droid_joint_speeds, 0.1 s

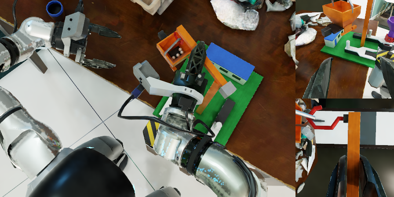R joints -120 -38 98 -30 72 62 -59, 348 38 303, 92 40 -1, 1 0 100, 14. L joints -22 92 -60 8 -92 -43 -60, 258 199 188, 51 -84 -18, -85 -52 1, 64. Camera 82 -61 987, 18 16 -97, 66 -75 0

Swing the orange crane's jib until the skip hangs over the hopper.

[-0.04, -0.20, 0.10, -0.30, -0.26, -0.16, 0.12, 1.00, 0.00, 0.00, 0.00, 0.00, 0.00, 0.00, 0.00, 0.17]
